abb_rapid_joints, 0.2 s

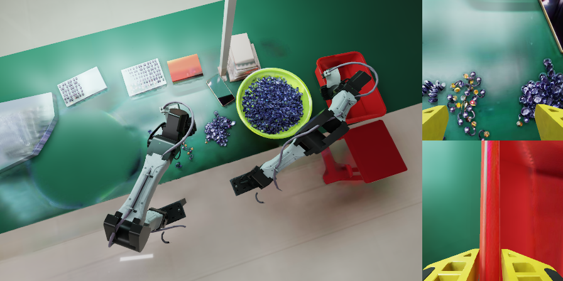R joints -67 129 104 -32 -18 -59, 272 -723 83, 50 -35 -79, -13 -93 33, 16. L joints -40 90 75 -41 -9 -31, 329 -11 181, 53 -23 -82, -16 -97 16, 69. Camera 65 -40 956, 19 -8 -98, -37 -93 0
T_ROB_R: MoveAbsJ [-66.7,128.9,103.6,-31.7,-18.2,-59.1], vmax, fine, tool0;
T_ROB_R: g_MoveTo 15.7;
T_ROB_L: MoveAbsJ [-40.0,90.5,75.2,-41.3,-8.9,-30.5], vmax, fine, tool0;
T_ROB_L: g_MoveTo 68.8;

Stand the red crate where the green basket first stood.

T_ROB_R: MoveAbsJ [-66.8,125.8,108.1,-38.0,-18.4,-58.6], vmax, fine, tool0;
T_ROB_R: g_MoveTo 0.0;
T_ROB_L: MoveAbsJ [-35.4,86.1,74.4,-45.3,-7.4,-22.6], vmax, fine, tool0;
T_ROB_L: g_MoveTo 67.7;
